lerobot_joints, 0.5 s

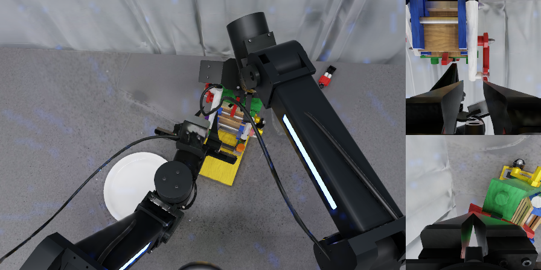R joints 18 135 129 -57 10 -65, 544 -103 195, 43 -3 -90, -89 14 -43, 0. L joints -34 121 51 64 -11 0, 464 -17 195, 92 -38 -12, 38 92 0, 27. Camera 235 0 768, 31 -1 -95, -2 -100 0
{"right_j1.pos": 18.4, "right_j2.pos": 135.5, "right_j3.pos": 129.1, "right_j4.pos": -57.4, "right_j5.pos": 9.8, "right_j6.pos": -65.3, "right_grip.pos": 0, "left_j1.pos": -33.7, "left_j2.pos": 120.7, "left_j3.pos": 51.3, "left_j4.pos": 64.1, "left_j5.pos": -11.1, "left_j6.pos": -0.2, "left_grip.pos": 33}

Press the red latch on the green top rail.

{"right_j1.pos": 18.7, "right_j2.pos": 135.5, "right_j3.pos": 129.3, "right_j4.pos": -56.9, "right_j5.pos": 10.9, "right_j6.pos": -64.8, "right_grip.pos": 0, "left_j1.pos": -33.6, "left_j2.pos": 124.7, "left_j3.pos": 55.8, "left_j4.pos": 63.6, "left_j5.pos": -10.6, "left_j6.pos": 0.0, "left_grip.pos": 32}
